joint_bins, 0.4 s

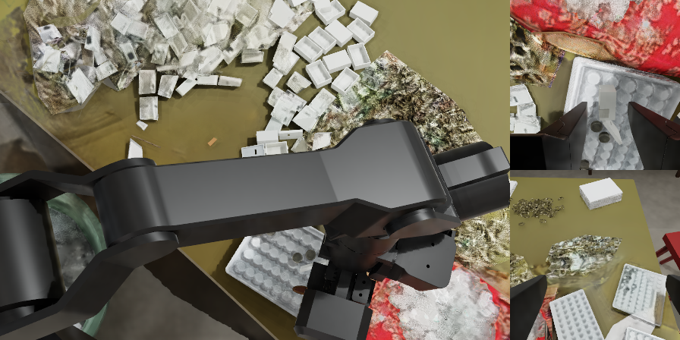R joints 0 69 73 -44 1 -1, 350 -236 285, 77 -2 -63, -1 -100 3, 86. L joints -30 114 88 -65 0 35, 318 49 59, -2 2 -100, -91 -42 1, 30. Camera 139 2 731, 27 25 -93, 68 -74 0

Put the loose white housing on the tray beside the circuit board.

128 128 128 128 128 128 255 128 124 166 86 128 128 87
